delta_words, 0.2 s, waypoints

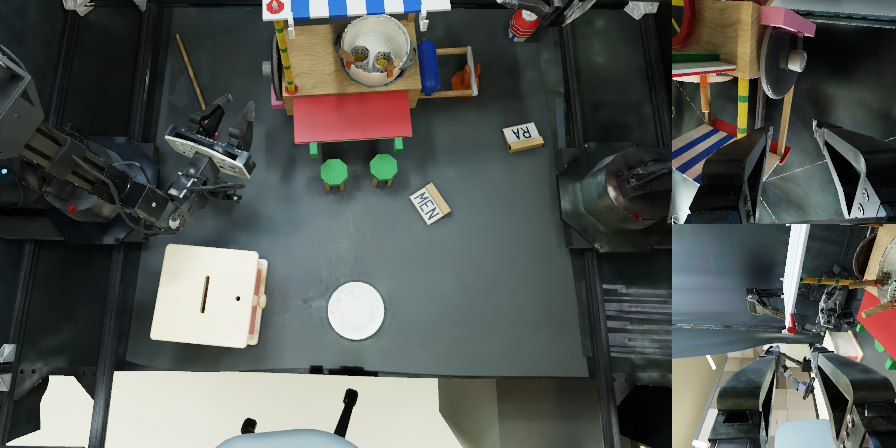R 220 496 425, -100 0 -6, -1 100 9, 24. L -166 671 358, 43 13 89, -90 18 40, 35. Camera 818, -1 97 22, 100 1 0

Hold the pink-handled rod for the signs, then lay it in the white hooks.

R right 0 tipaway 0 open 1 L left 12 down 18 near 4 tipnear 8 ccw 8 tipleft 2 open 1
